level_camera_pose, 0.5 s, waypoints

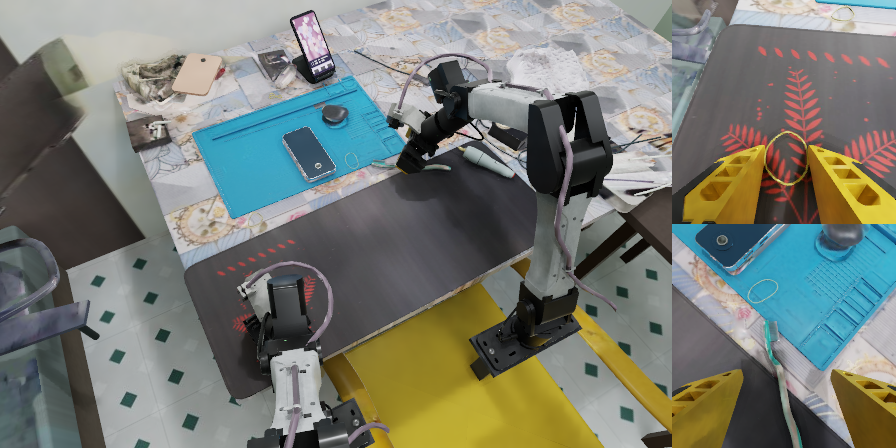R 171 769 680, -48 85 20, 33 -3 94, 87. L -123 809 295, -38 76 53, 81 -1 59, 41. Camera 826, 1 85 52, 100 -1 0
R543692420452585520533497594087 L469702324462576553581499559041

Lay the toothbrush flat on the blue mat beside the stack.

R548693417446583514517495598086 L469696324461566564581492558037
